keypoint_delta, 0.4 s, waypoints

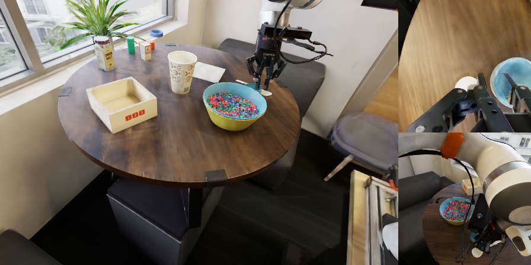R 248 353 634, 1 91 -41, -100 -1 -5, 26. Camera 392, 7 67 73, 99 -10 0

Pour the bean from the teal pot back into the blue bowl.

R499501502497499499506499500
